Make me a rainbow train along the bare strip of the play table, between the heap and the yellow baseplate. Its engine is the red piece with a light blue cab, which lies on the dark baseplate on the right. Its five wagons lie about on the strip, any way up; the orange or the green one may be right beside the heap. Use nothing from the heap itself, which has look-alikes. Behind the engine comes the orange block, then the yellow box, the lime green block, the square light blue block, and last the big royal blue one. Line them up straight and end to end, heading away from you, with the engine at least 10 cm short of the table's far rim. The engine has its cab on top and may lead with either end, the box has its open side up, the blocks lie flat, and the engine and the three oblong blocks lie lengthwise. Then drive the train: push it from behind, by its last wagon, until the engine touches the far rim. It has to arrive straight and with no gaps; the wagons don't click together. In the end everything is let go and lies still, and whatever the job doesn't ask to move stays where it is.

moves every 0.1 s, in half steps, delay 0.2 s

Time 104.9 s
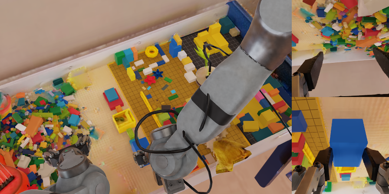C557 R494727348477587544409497458042e557591350 L441711350466565568410500456071e414613242

R502516492500500498490
R501512494
R501508496e512524511
Re518520512
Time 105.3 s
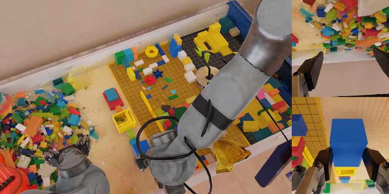C557 R495729347478587545410500457042e558597352 L441711350466565568410500456071e414613242

hold
hold
hold
hold
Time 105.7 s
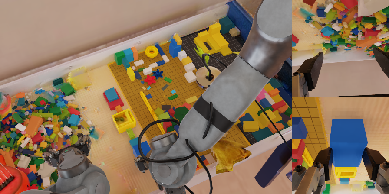C557 R495730347478587545410500457042e559599353 L441711350466565568410500456071e414613242

hold
R496508507499498498490 L500480500
R493516513497498497490 L500460498
R493514513e525540516 L508450502505494489500
R501508506e530546520 L516454502510488476500
R501506494498502500516 L520466503513484470460
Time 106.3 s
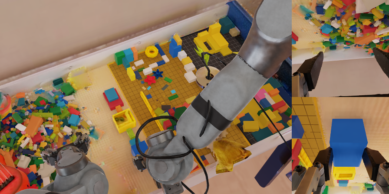C557 R494732349479587544410501456042e561602354 L442705349468566568412506453071e414612238

R497502493498500500516 L520478501514482468460
R499500498500500500514e524534512 L523490499512484466462
R499500498500500500505e532542514 L521494497510484465481
R502486492 L519496496510482467492
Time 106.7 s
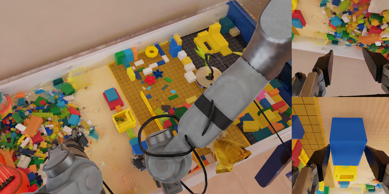C557 R494732349479587545410502456056e564606356 L445701349474567570421527445032e413612232

R499462496 L519496496510482467500e501524469
R499438498e535486510 L519500496507484469500e501524469
R499428498e538486511 L517500498507486471500
R496440493 L515498499507490479500
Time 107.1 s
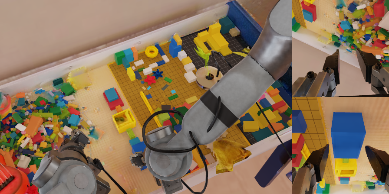C557 R494724349480587544410502456057e570608358 L449700349482568572440550438024e413615226

R507448506500504502500 L513500497506486477500
R522448522501506502500 L521502497505484468500
R534454539501510502500 L519500498507484469500
R541466545501512502500 L515502495506484473500
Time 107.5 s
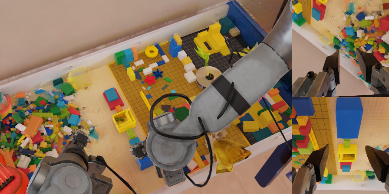C557 R496714352480587545409501459057e577604359 L452701348487567573455562435024e414617223

R534478537501512502500 L514502495503488480500
R536484537502512500500 L515502497503488478500
R545486544502512500500 L519500498505486470500e505518481
R537492535502510500500 L513504497503490480500e504518482
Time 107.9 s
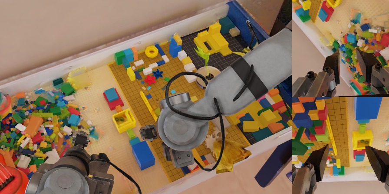C557 R503708360483586548406500467057e586600360 L455701348492567574474570434024e414619220

R535494535502510500500 L513504497503488478500
R541492543503512503500e535482498 L521504497503484470500
R531494532501510502500e523480497 L511504496500490482500
R532498530502510500500 L513502497501488480500
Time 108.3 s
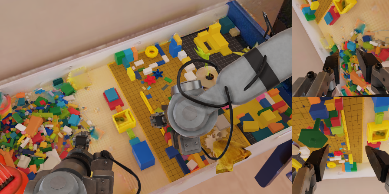C557 R511706369486585551403499475057e593598361 L458702347497566575495575434024e414622217

R539498542502512500500 L517504498501482469500
R548500550502514500500 L520506494502482467500
R546500550504514501500 L522508495500480467500
R542500547503514503500 L522510495498480467500
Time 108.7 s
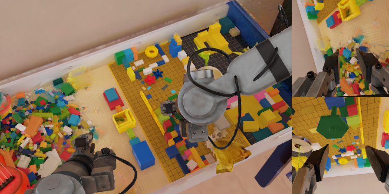C557 R519706377490585552401498483057e600596360 L461702347502566575517574435024e415623216

R542502547501514502500 L525506498499480469500
R538504546502512500500 L526508496497480469500
R537506542502510500500 L530510495497480469500
R536508539502510500500 L530508497497480469500
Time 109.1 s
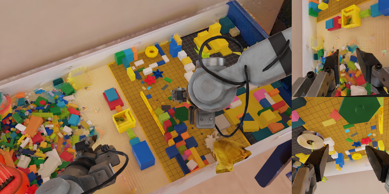C557 R527706386494584555400497493057e607597359 L466704345506566575544565439024e415626215

R536508539502512500500 L532510495495480468500
R529510534501510502500 L530510495493478470500
R527514527501508502500 L532510495492476471500
R525516524502508500500 L534510496492476471500
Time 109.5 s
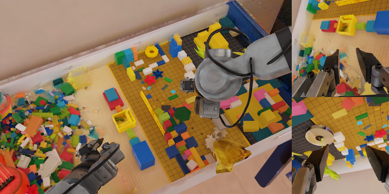C557 R533708395496583556400496500057e612598359 L471707344509567573570548447024e416629216

R525516524502508500500 L536512494490476471500
R523516524502508500500 L534512494490476475500
R525516524500508500500e515520499 L536510496490476475500
R517518516e512522501 L536512494487474476500
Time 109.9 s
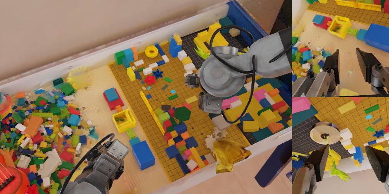C557 R537710399499582557400495505057e614600359 L476709343509570570585531458024e416634219

R510518509 L534514496487472478500
R503516503 L540514495488470481500
R505516505502502500500 L538514495488470483500e508532551
R507518506 L543516494487470485500e510528562
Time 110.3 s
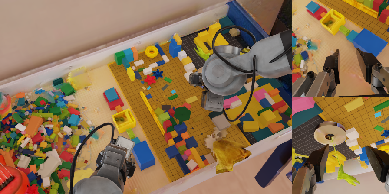C557 R540713401500582557400495507057e616603359 L481712342505576565596514477024e418641225

R507520504 L536516496489468487500
R503510503 L540518495488468489500
R502504500 L536520494486468490500
L538522497488466491500e532544571
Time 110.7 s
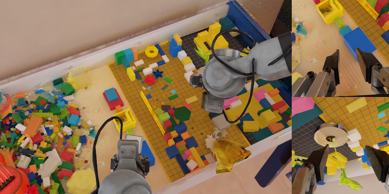C557 R541716403500582558400495508057e616604359 L488717340497582558600503501024e422649237

Re504510501 L535524498489464493500e539544571
Re504512501 L536530494491466496500
L536536494491464496500
L530546495493472496500
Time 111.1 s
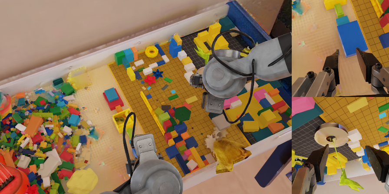C557 R541716402500582558400495508057e616605359 L494721339486586549596500527024e429659250

L521546499496482499500e526514537
L510544494496488501500e510492537
L507526497498494501500
L504520501
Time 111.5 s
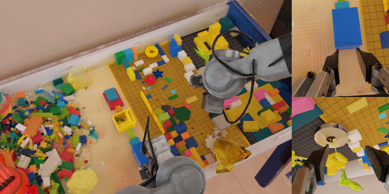C557 R541716402500582558400495508057e616606359 L498731338480588542590500543024e436665258

L504520501
L502522499e494486515
L504518499e493480519
L500512502
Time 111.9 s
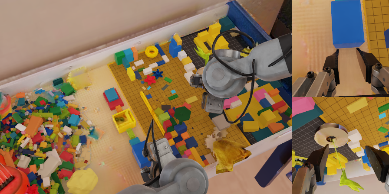C557 R541716402500582558400495508057e616606359 L499734338480588542590500544024e437664260

L502514500
Re504510499 L504516501
Re504512499 L504512499e496484516
L504506499e496482518
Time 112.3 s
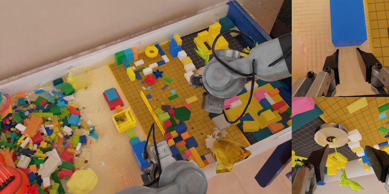C557 R541716403500581558400495508057e616606359 L498737338479588542590500544024e436662262

L501498504
hold
hold
hold
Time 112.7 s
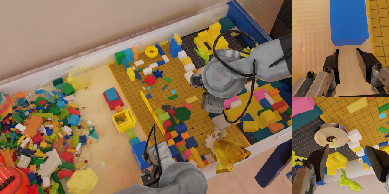C557 R541716402500582558400495508057e617607359 L498738338479588542590500544024e435661264

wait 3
L493500513
L487500528
L478498540
L477496546
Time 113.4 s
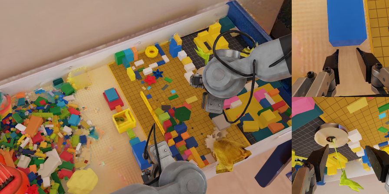C557 R541716402500582558400495508057e617607359 L498738340480589542590500543024e435660265

L474496547e494474523
L476496548e496472526
L472496549
L475500545
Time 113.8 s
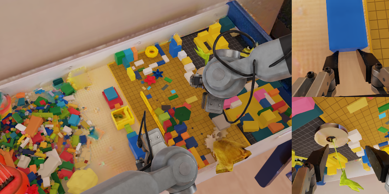C557 R541716402500582558400495508057e617607359 L494738349480588542590499544024e435657267

L475498545
L474496547
L474496547
L475498545
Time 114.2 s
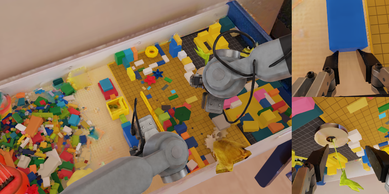C557 R541716402500582558400495508057e617607359 L489738358480589542590500543024e435654271

L485498529e500484516
L486498523e501482515
L486498525
L484500525
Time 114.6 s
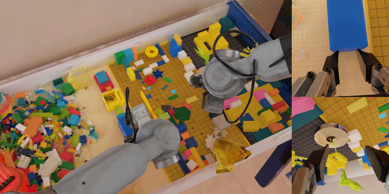C557 R541716402500582558400495508057e617607359 L486738365480588542590500544024e436652274

L490498518
L492498515
L494498515
L492498517
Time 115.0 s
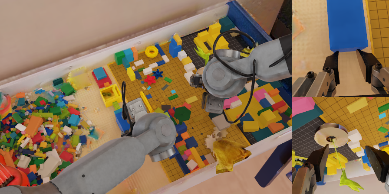C557 R541716402500582558400495508057e617607359 L484738368480588542590500544024e436651275

L492498517
L492498517
L496498509
L497496503e499490506
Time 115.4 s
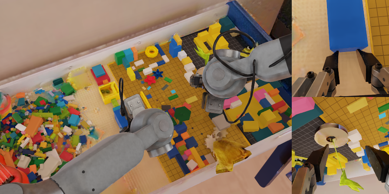C557 R541716402500582558400495508057e617607359 L483738371480588542590500544024e436650276

L497496503e497490505
L497496503
L497498503
L497498503
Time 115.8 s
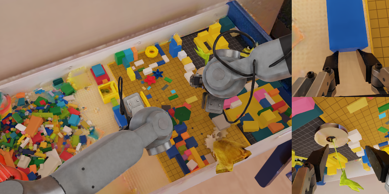C557 R541716402500582558400495508057e617607359 L483738371480589542590500543024e436649277

L497496503
L497496503
L497498503
L497498503
L497496503
L497496503
L497498503
L497498503
L504494493
L509492481
L506478483
L502466490
L492444498504504501500
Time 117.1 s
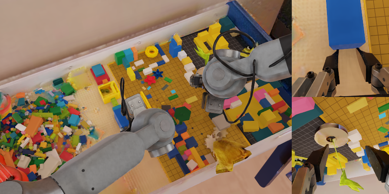C557 R541716402500582558400495508057e617607359 L484735369480588542590500544024e435647276

L486430499506508501500
L463428491512518503540
L451426488520526503540
L440438477519528505535
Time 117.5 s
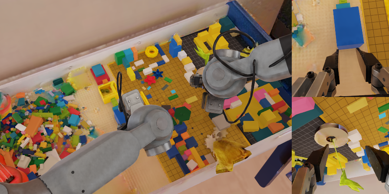C557 R541716402500582558400495508057e617607359 L479722368483585550594498535044e428641267

L446448475519530505517
L444456474519530505506
L442462474518528504500
L450474478514522503500e480478403
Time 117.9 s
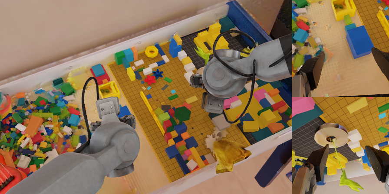C557 R541716402500582558400495508057e617607359 L468711365494576565599497513069e418633248

L459486482512516503500e488488427
L473492485508514502500
L476496488506510501500
L481496493506506501500
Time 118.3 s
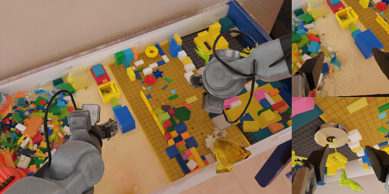C557 R541716402500582558400495508057e617607359 L462708362501571571600498500069e415629235

L483502494504504501500
L487510493502506500500
L485514492501504502500
L483516492501504502500
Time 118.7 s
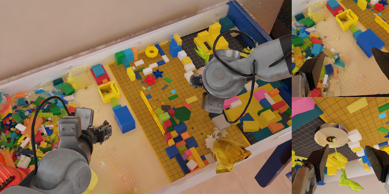C557 R541716402500582558400495508057e617607359 L459707362504568573600499495069e414628230

L487514493502504500500
L489510495
L495506497
L499502498
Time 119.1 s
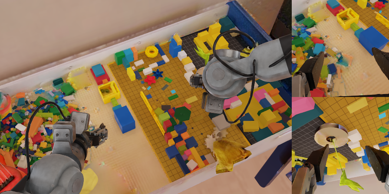C557 R541716402500582558400495508057e617607359 L457709361505567574600500493069e414627228

L499502498
hold
hold
hold
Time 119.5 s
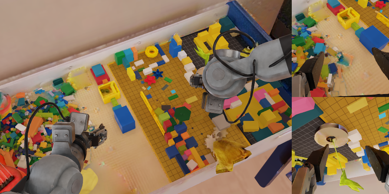C557 R541716402500582558400495508057e617607359 L457709361505567574600500493069e414627228

hold
hold
hold
hold
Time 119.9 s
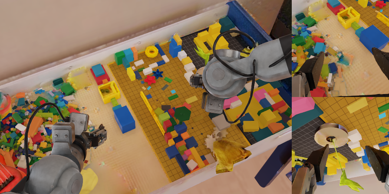C557 R541716402500582558400495508057e617607359 L457710361505567574600500493069e414627228

hold
hold
hold
hold
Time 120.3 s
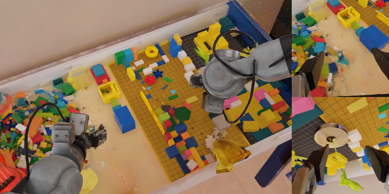C557 R541716402500582558400495508057e617607359 L457710361505567574600500493069e414627228

done
